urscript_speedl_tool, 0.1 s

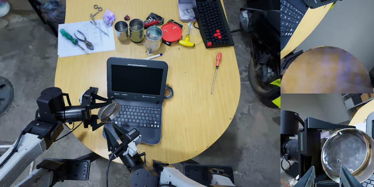R -102 524 22, -59 -4 80, 69 48 54, 31. L -120 551 86, 96 24 12, 14 -82 55, 92. Camera 723, 0 96 27, 100 0 0

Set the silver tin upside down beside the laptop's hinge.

speedl(in_tool([0.051, 0.137, -0.048, 0.10, -0.33, 0.03]), a=5) # right
rq_move(172) # right
speedl(in_tool([0.048, -0.020, -0.034, 0.11, -0.07, 0.64]), a=5) # left
rq_move(32) # left
